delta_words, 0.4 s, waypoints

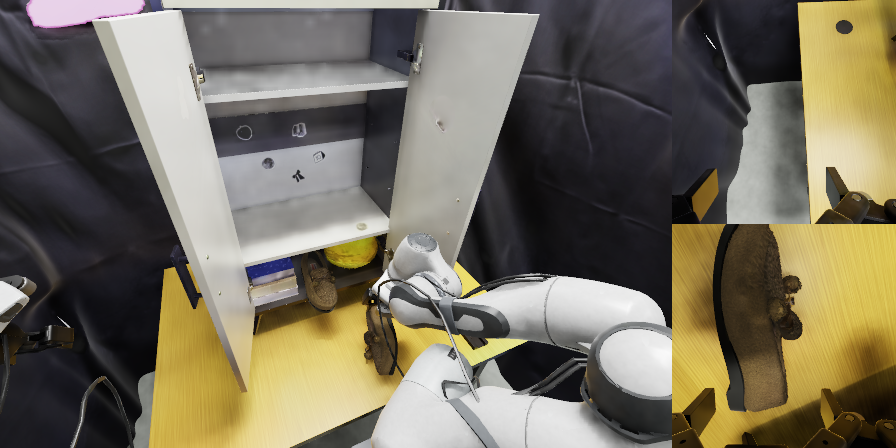R 149 790 590, -16 97 17, -99 -16 1, 88. L -577 560 321, -16 89 42, 93 0 36, 88. Camera 940, 0 60 80, 100 0 0

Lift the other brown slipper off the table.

R right 5 down 17 away 10 tipnear 1 cw 2 tipleft 1 open 1 L right 0
